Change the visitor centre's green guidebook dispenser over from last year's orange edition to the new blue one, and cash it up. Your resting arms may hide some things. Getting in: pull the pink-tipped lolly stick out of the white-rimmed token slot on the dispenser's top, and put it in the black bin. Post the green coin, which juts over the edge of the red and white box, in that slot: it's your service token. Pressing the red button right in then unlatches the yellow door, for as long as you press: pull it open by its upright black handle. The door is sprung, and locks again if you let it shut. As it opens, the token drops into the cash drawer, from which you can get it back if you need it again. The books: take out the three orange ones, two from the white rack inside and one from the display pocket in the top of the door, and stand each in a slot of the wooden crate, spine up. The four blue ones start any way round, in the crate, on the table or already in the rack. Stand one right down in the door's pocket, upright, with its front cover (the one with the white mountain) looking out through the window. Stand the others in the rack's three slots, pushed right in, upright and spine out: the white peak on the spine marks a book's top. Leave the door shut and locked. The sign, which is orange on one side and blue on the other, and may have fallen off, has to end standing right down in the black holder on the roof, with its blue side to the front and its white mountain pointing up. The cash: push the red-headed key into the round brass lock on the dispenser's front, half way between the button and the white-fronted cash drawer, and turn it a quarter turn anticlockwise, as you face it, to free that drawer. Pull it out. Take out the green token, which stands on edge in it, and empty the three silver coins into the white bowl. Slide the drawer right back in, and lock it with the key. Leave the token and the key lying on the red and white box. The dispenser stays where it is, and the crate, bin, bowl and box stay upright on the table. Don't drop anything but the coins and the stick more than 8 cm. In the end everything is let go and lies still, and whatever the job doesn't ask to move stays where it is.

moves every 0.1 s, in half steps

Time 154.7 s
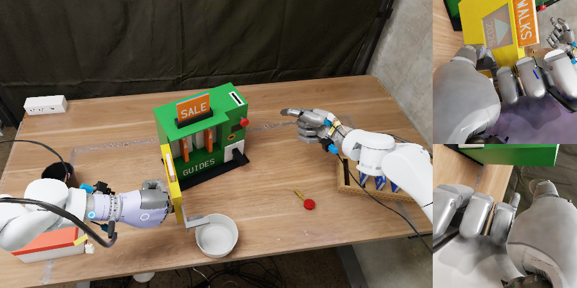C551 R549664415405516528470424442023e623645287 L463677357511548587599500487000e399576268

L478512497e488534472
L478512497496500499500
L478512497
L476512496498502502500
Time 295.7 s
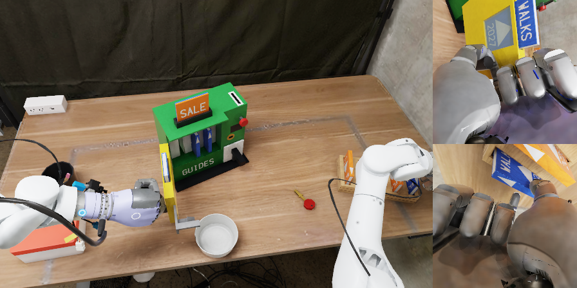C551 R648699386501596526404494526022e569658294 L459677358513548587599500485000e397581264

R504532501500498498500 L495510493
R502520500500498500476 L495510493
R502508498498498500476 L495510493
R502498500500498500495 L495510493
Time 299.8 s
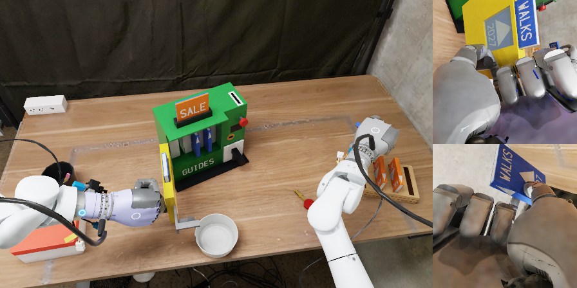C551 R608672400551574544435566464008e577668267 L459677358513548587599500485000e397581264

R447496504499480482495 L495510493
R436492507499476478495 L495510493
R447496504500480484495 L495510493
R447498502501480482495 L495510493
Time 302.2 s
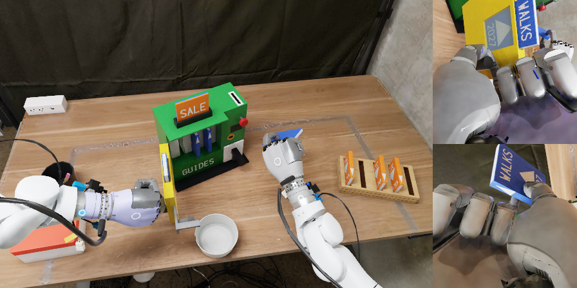C551 R543675397534534588539580454008e602665259 L459677358513548587599500485000e397581264

R453504491502480484495 L495510493
R439502489505474479495 L495510493
R453502491504482484495 L495510493
R453504491502482484495 L495510493
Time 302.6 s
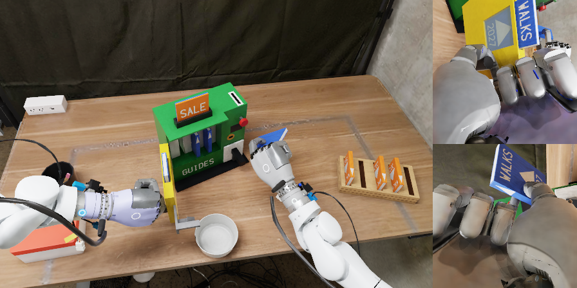C551 R534677395525529592553576462008e606663262 L459677358513548587599500485000e397581264

R440508485504474476495e531484533 L495510493
R457502490502480484495e526486526 L495510493
R455498489504480484495 L495510493
R440504485505472479495 L495510493
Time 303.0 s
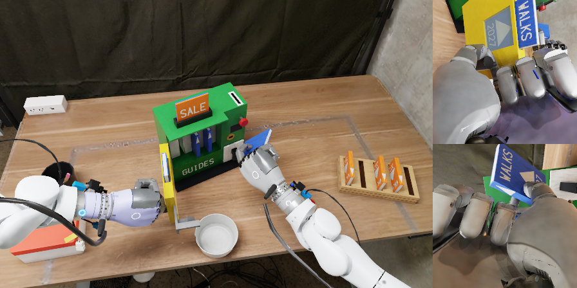C551 R524679392514525596568568472008e610661267 L459677358513548587599500485000e397581264

R432508480506468475495 L495510493
R434504482506468475495 L495510493
R436504480506468475495 L495510493
R442502483508470475495 L495510493
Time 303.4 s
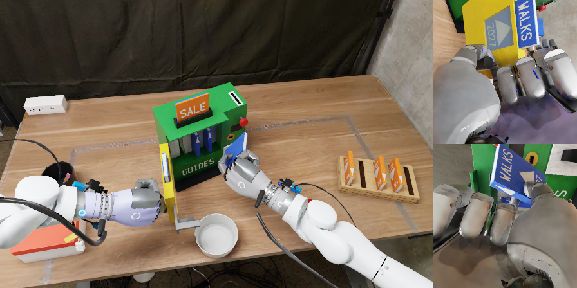C551 R511681388496521598583555491008e613658274 L459677358513548587599500485000e397581264

R463498490506482485495 L495510493
R469498491504484486495 L495510493
R467502489504480484495 L495510493
R467500489504480484495 L495510493
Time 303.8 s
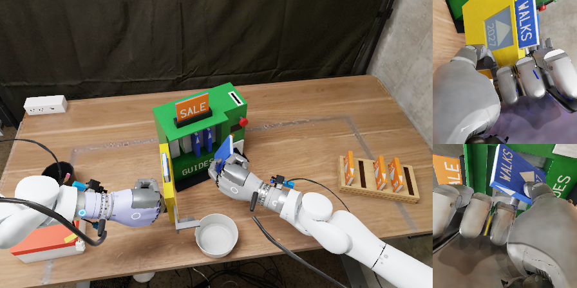C551 R504682385485520597588547504008e614655279 L459677358513548587599500485000e397581264

R481498495504488488495 L495510493
R484498496503490490495 L495510493
R482498495503490490495 L495510493
R482498495503490490495 L495510493
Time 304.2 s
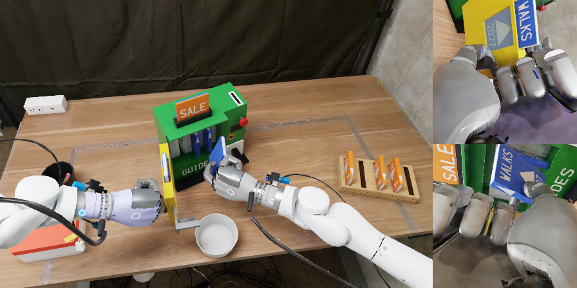C551 R501683384480520596591540511008e614654283 L459677358513548587599500485000e397581264

R484498496503490492495 L495510493
R486498496503492492495 L495510493
R488500498501492492495 L495510493
R488500498501492492495 L495510493
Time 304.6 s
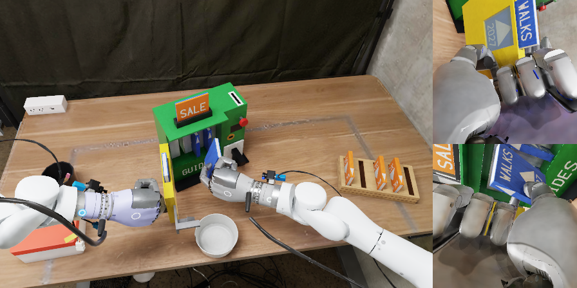C551 R498683383475520595592536517008e614653285 L459677358513548587599500485000e397581264

R494496501503496496495 L495510493
L495510493
L495510493
L495510493
L495510493
L495510493
L495510493
L495510493
L495510493
L495510493
L495510493
L495510493
L495510493
R483502493502488488495 L495510493
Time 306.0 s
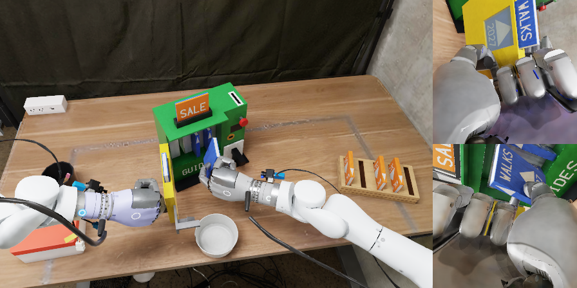C551 R497684383473520594592533519008e614652288 L459677358513548587599500485000e397581264

R463504488503474478495 L495510493
R456498495506470475495 L495510493
R459496504508472473495 L495510493
R460494512506474475495 L495510493
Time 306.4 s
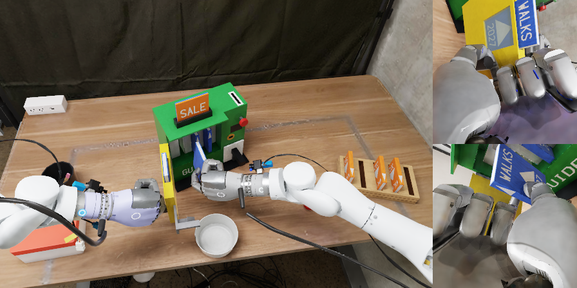C551 R489685381458523588591516539008e611647298 L459677358513548587599500485000e397581264

R463492517504478476495 L495510493
R477492519504486484495 L495510493
R485494518503494492495 L495510493
R489500517 L495510493
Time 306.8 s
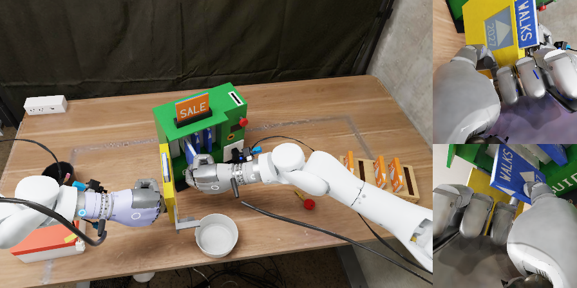C551 R485684384453525585588506547008e606643306 L459677358513548587599500485000e397581264

R490500515 L495510493
R492500515 L495510493
R492502515500498498495 L495510493
R490500515 L495510493
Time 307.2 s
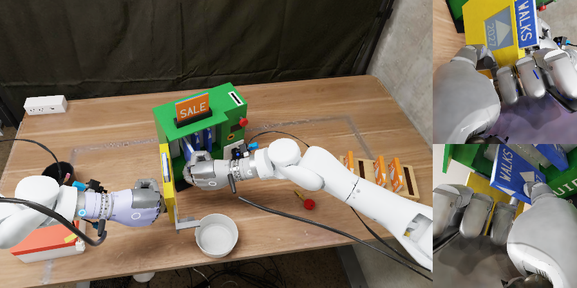C551 R483684387453525584588505548008e604643308 L459677358513548587599500485000e397581264

R490498513 L495510493
R495500507 L495510493
L495510493
L495510493
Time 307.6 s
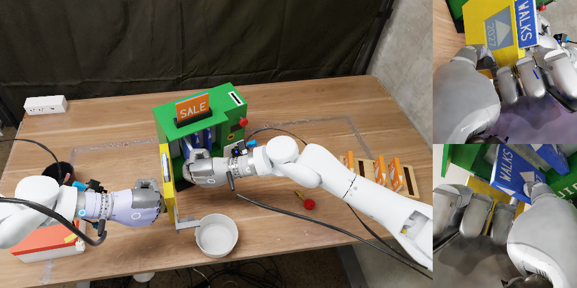C551 R483684388453525584588505548008e602643309 L459677358513548587599500485000e397581264

L495510493
L495510493
L495510493
L495510493
L495510493
L495510493
L495510493
L495510493
L495510493
L495510493
R493508503 L495510493
R489514506 L495510493
R491512505 L495510493
R495506507 L495510493
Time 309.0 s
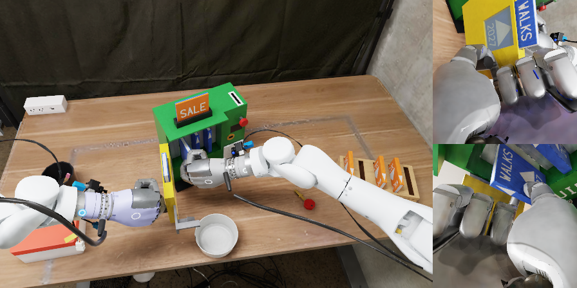C551 R481686389452525584588505548008e600643310 L459677358513548587599500485000e397581264

R497502510 L495510493
R497500510 L495510493
R497500510 L495510493
R497500510 L495510493
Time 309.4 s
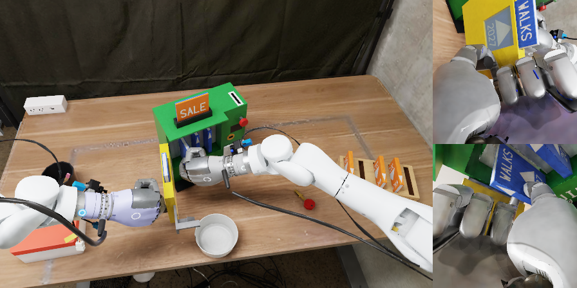C551 R480686391452526584588505548008e599643311 L459677358513548587599500485000e397581264

R495500509 L495510493
R494500511 L495510493
R494500511 L495510493
R497500506 L495510493
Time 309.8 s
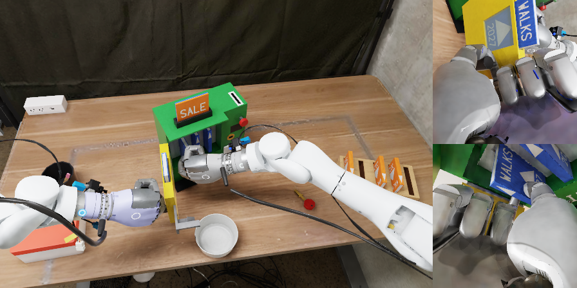C551 R479686393453525584588505548008e597642312 L459677358513548587599500485000e397581264

L495510493
L495510493
L495510493
L495510493
L495510493
L495510493
L495510493
L495510493
L495510493
L495510493
L495510493
L495510493
R497500504 L495510493
R495500509 L495510493
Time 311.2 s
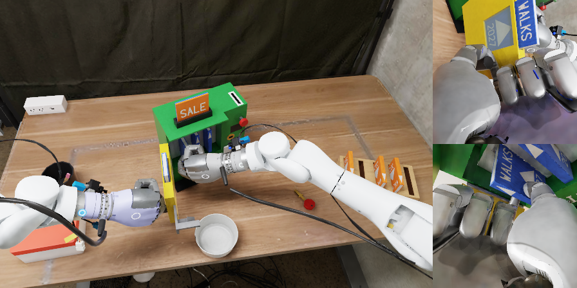C551 R479686394453526584588505548008e597642312 L459677358513548587599500485000e397581264

R494500513 L495510493
R494500513 L495510493
R497500510502502502520 L495510493
R497498504500502502520 L495510493
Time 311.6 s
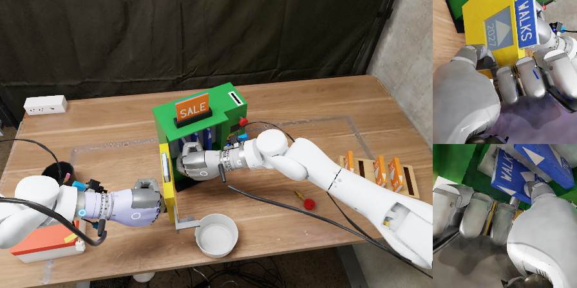C551 R478685396453525584588505548015e595642313 L459677358513548587599500485000e397581264

R500502500500500500513 L495510493
L495510493
L495510493
L495510493
L495510493
R508500485 L495510493
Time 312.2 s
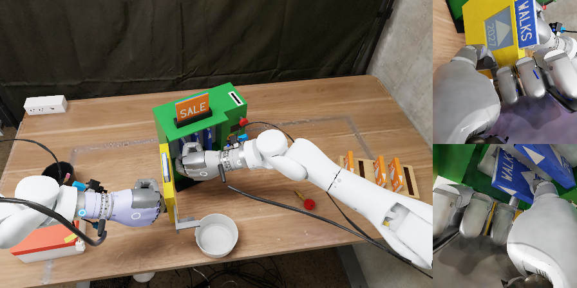C551 R478685395452525584588505548022e596642313 L459677358513548587599500485000e397581264

R514500472 L495510493
R517504468 L495510493
R514504474 L495510493
R511502483 L495510493
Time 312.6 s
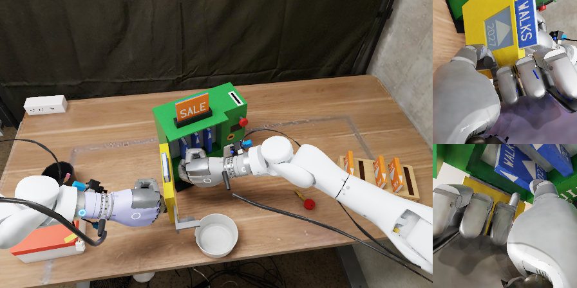C551 R480685390452525584587505548022e600643310 L459677358513548587599500485000e397581264

R509504493507506497476 L495510493
R512508502513512494476 L495510493
R504510501509508497500 L495510493
R496510501 L495510493
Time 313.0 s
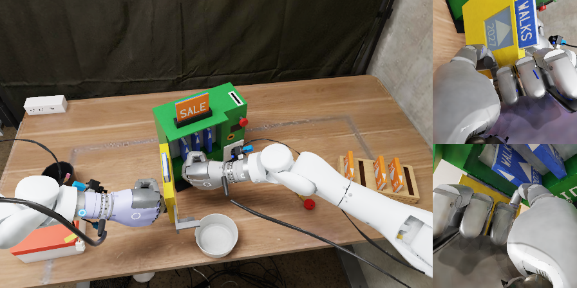C551 R482686390457520588590500544000e601644308 L459677358513548587599500485000e397581264

R494504511 L495510493
R494500511 L495510493
R497498506 L495510493
L495510493
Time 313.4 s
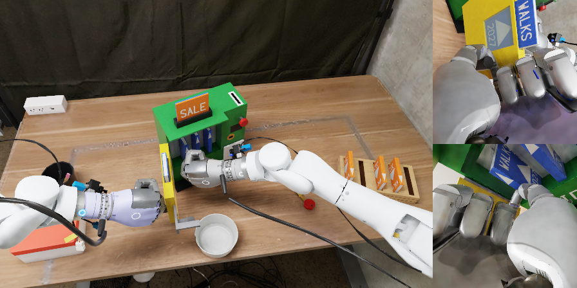C551 R481687392457520588590501543000e599644309 L459677358513548587599500485000e397581264

L495510493
L495510493
L495510493
L495510493
L495510493
L495510493
L495510493
L495510493
L495510493
L495510493
L495510493
R497500510 L495510493
R491500519 L495510493
R490500527 L495510493
R492498529 L495510493
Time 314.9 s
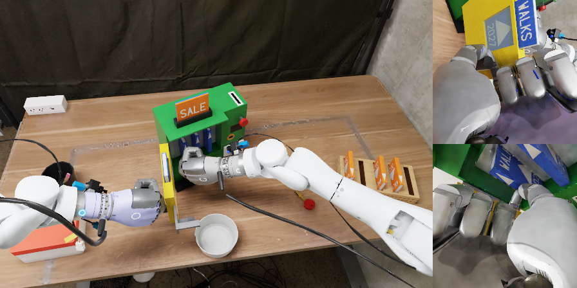C551 R479687395457521588590501544000e597644311 L459677358513548587599500485000e397581264

R495500521 L495510493
R498498514 L495510493
R511500483 L495510493
R522500459 L495510493
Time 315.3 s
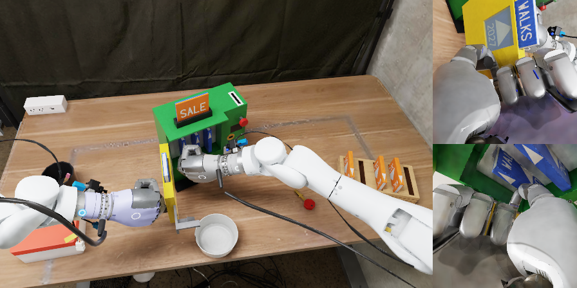C551 R479686395457520588590501544000e597644310 L459677358513548587599500485000e397581264

R538508451489506504514 L495510493
R545514454480512513507 L495510493
R549514473475518517505 L495510493
R551518481473520518500 L495510493
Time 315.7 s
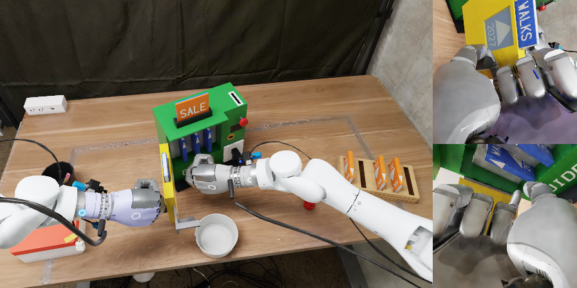C551 R487688386462529588593515535007e605647303 L459677358513548587599500485000e397581264

R550518491473520518506 L495510493
R553520494473520518505 L495510493
R553518496473522518506 L495510493
R555518498473522518505 L495510493
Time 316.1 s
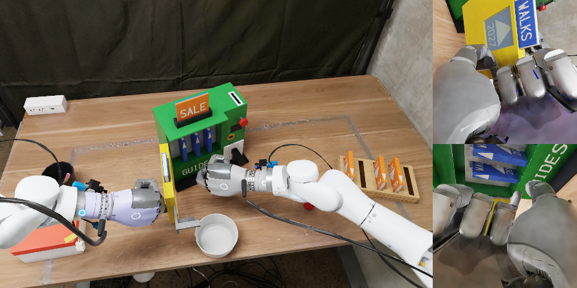C551 R496691384469542585593533517013e610650295 L459677358513548587599500485000e397581264

R557520496473522518506e529502466 L495510493
R559520499473522518505e529500466 L495510493
R559522499473522516506 L495510493
R559520497473522518505 L495510493
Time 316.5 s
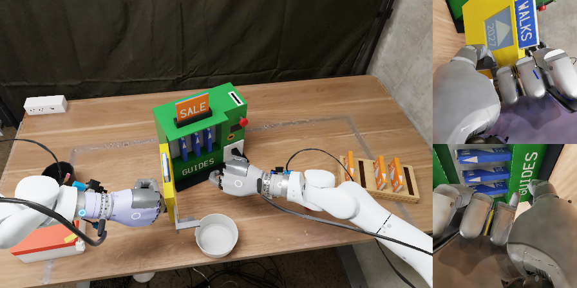C551 R505694383474555580588547496020e615651288 L459677358513548587599500485000e397581264

R561520497473522518506 L495510493
R561520497473522516500 L495510493
R563522497473524516506 L495510493
R565522496473524516505 L495510493
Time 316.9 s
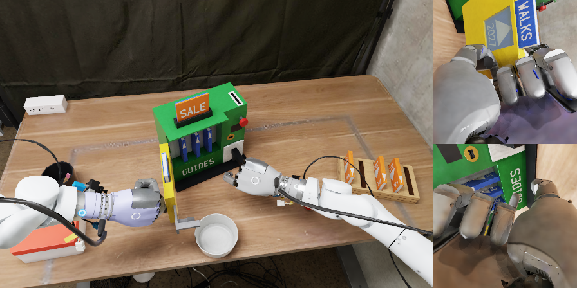C551 R516697382478566571579555473027e618652280 L459677358513548587599500485000e397581264

R564520493473522516506 L495510493
R563518495473522516505 L495510493
R566518494473522516506 L495510493
R566522492473522516505 L495510493
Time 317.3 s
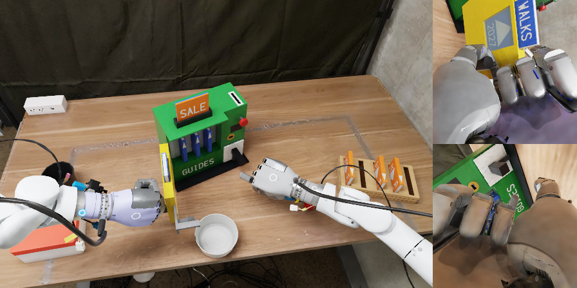C551 R527700380478576561565558451034e621652273 L459677358513548587599500485000e397581264

R568522492473522516506 L495510493
R566522490473524516505 L495510493
R568520490473524516506 L495510493
R567518488473522518505e521486469 L495510493
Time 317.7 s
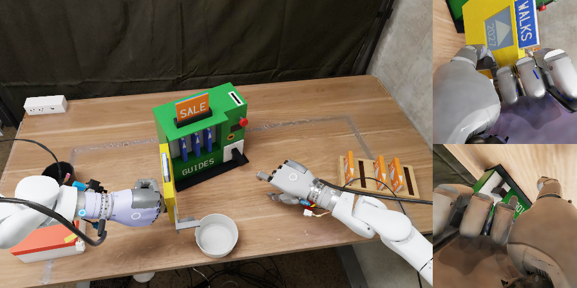C551 R538703378475584549548554431041e624651266 L459677358513548587599500485000e397581264

R566514490473522518506e523486471 L495510493
R570518490473522516505 L495510493
R569514488475522517500 L495510493
R569512486475522517500 L495510493
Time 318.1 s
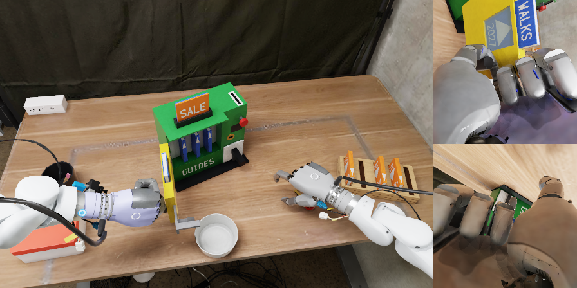C551 R550704376469588537529546416046e627649260 L459677358513548587599500485000e397581264

R569508486473522518500 L495510493
R569504486473522518500 L495510493
R567502486475522519500 L495510493
R565500485475522519500 L495510493
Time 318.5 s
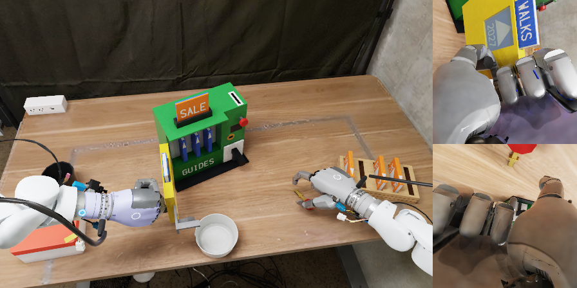C551 R562705373460588525510531406046e629647253 L459677358513548587599500485000e397581264

R563502487475522520500 L495510493
R563500487477520521500 L495510493
R561504487477520521500 L495510493
R555506486477520519500 L495510493
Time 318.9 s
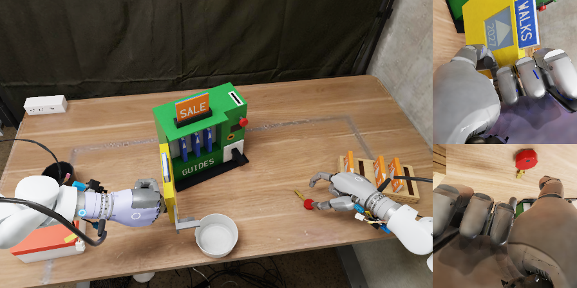C551 R573704371449585516492515401046e630646248 L459677358513548587599500485000e397581264

R536508491486514510500 L495510493
R527512492486512512500 L495510493
R522512491481514517500 L495510493
R521514495486512510500 L495510493
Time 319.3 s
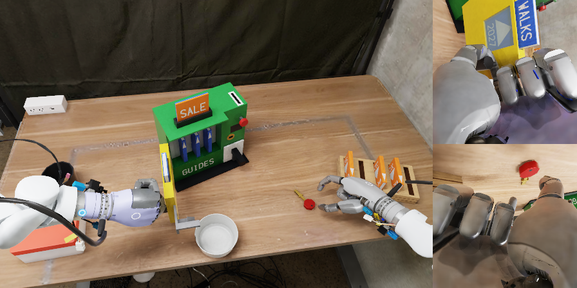C551 R578706369442581512483503402046e630647245 L459677358513548587599500485000e397581264

R506514499495504503500 L495510493
R498514502 L495510493
R494514501 L495510493
R491514503500502502500 L495510493
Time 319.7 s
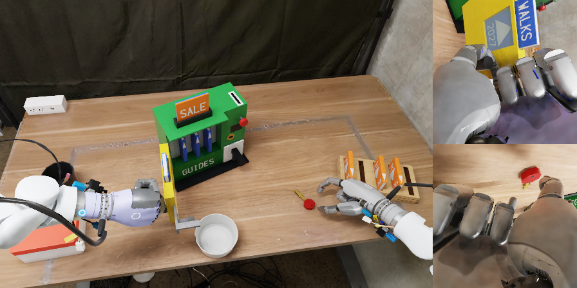C551 R577709369442580512481501402046e629648246 L459677358513548587599500485000e397581264

R491514503 L495510493
R492514501 L495510493
R496510501 L495510493
R498506502 L495510493
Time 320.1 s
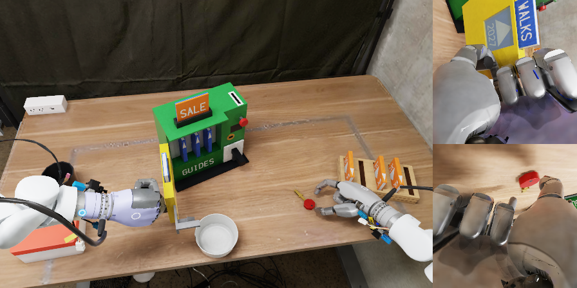C551 R576711369441580512481501402046e628649246 L459677358513548587599500485000e397581264

L495510493
L495510493
L495510493
L495510493
L495510493
L495510493
L495510493
L495510493
L495510493
L495510493
L495510493
L495510493
L505512493496498501500
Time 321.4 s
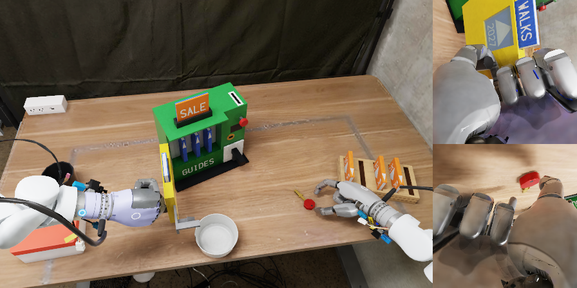C551 R576711369441580512481501402046e627649246 L460677358513548587599500485000e397581264

L516512490494496501500
L538512489496490501500
L558510490498486502500
L571506497498486502500
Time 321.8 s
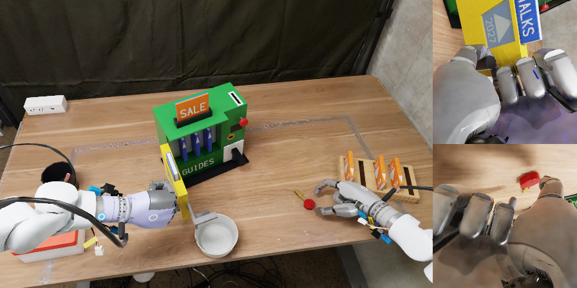C551 R576711369441580512481501402046e627649246 L468678357506549587600501493000e398580266

L572504503498486500500
L573504513498486500500
L570504519498486500500
L569504526498488500500
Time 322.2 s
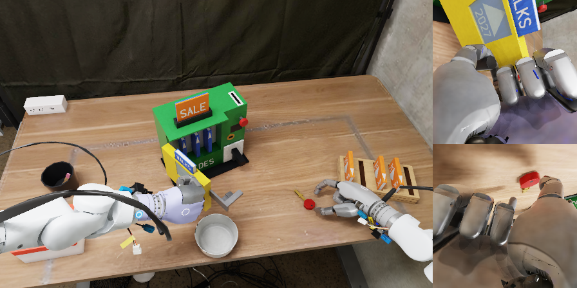C551 R576711369441580512481501402046e627649246 L482679361496550587600501504000e401580275

L566504532500486500500
L563502542500486500500
L560502545500486500500
L553500554500486500500
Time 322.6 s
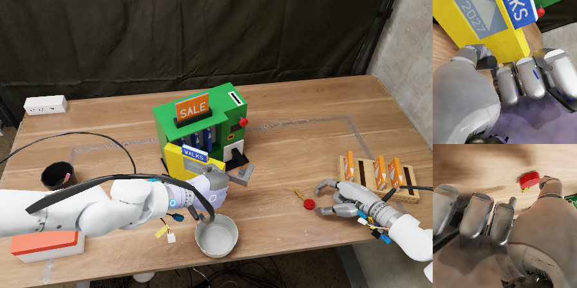C551 R576711369441580512481501402046e627649246 L493679369487550586599501514000e408581288

L548500558500486500500
L541500563500486500500
L535500566500484498500
L526502569500484498500
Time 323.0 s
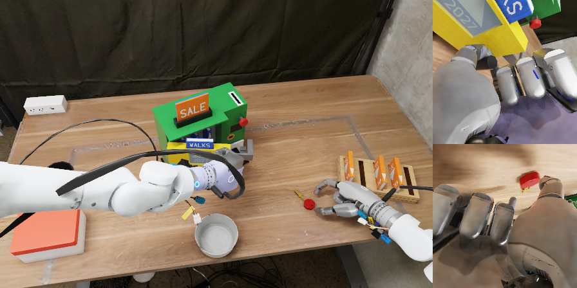C551 R576711369441580512481501402046e627649246 L501679381479550584597501524000e416583298

L519502563502486500500
L511500546502490500500
L507500537500492500500
L503500535500492500500
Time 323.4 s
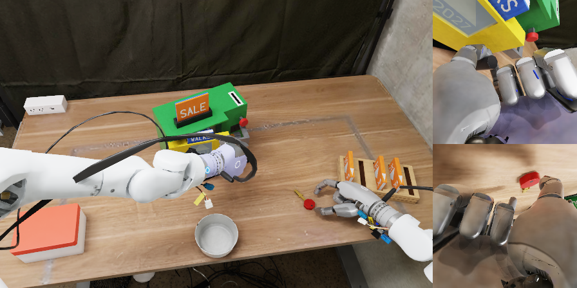C551 R576711369441580512481501402046e627649246 L503679390473549583595501531000e422585303

L501500533500494500500
L500500526500494500500
L501500522
L499502518500494500500
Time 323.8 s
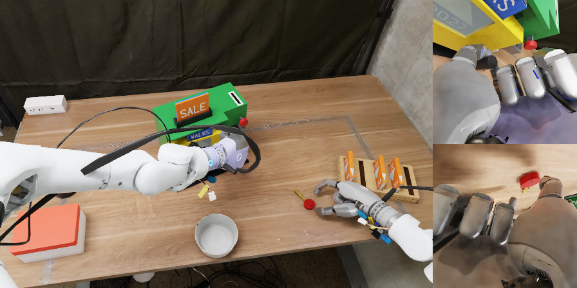C551 R576711369441580512481501402046e627649246 L503679395470549582594501534000e424585305

L500502512
L500500512
L500500514
L498502514498496500500
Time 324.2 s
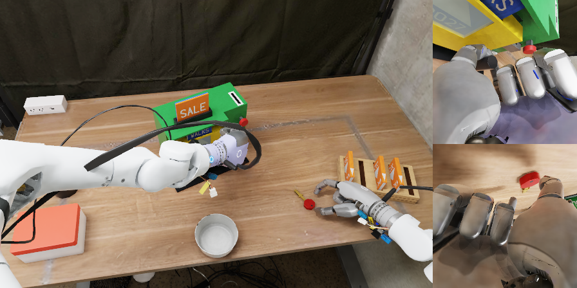C551 R576711369441580512481501402046e627649246 L503679398469549581594501535000e425586306

L499502510
L499500506
hold
hold
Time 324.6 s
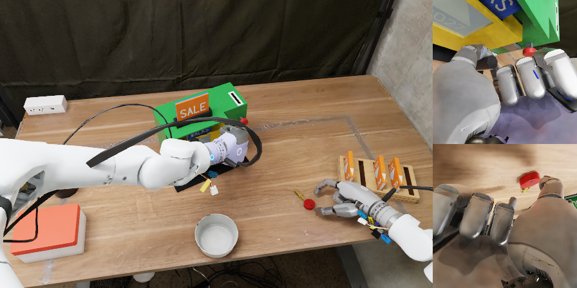C551 R576711369441580512481501402046e627649246 L503679398468550581593501536000e426586306

hold
hold
R492506501
R484514502498502500500
R476518500498504502500
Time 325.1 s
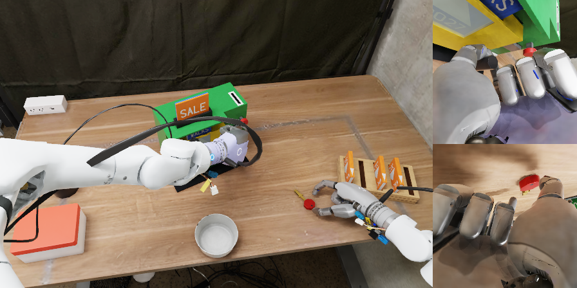C551 R574713370442580512479500402046e626650246 L503679398468550581593501536000e426586306

R474516500
R482512499
R494510499
R500508500
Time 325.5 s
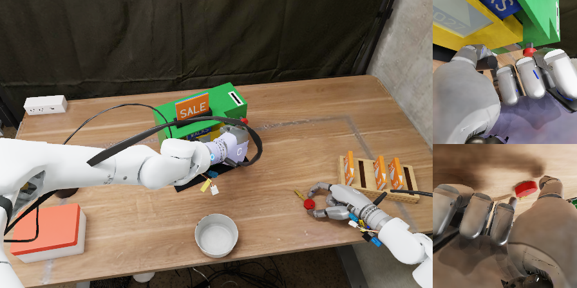C551 R572716370441580513479500402046e625651247 L503679399468550581593501536000e426586306

R498504500
R496502499502500500460
R498500500502500500460
R498500498500500500475
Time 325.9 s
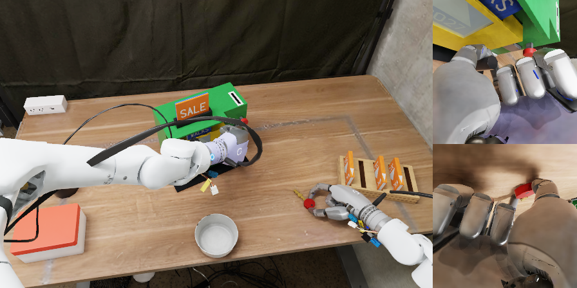C551 R572716370441580514478501402028e624652247 L503679399468550581593501536000e426586306

R498500498500500500475
R498500498500500500475
L500500502500500500540
L500500502500500500540
